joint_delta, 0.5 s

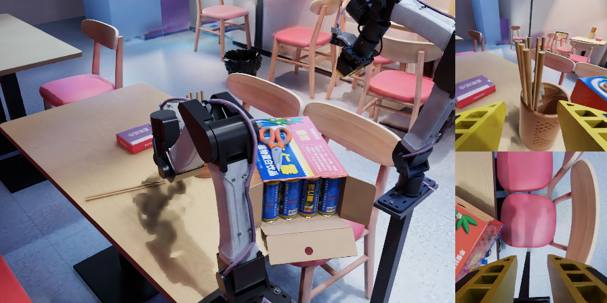R joints -12 74 86 -77 -4 -10, 274 -356 263, 44 -2 -90, -2 -100 1, 30. L joints -12 102 48 48 39 -2, 438 115 188, 63 -77 -8, -76 -64 11, 51. Camera -406 728 729, 64 -58 -51, -67 -74 0

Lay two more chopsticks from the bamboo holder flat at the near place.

R500500500500500500499 L492496503518498504501
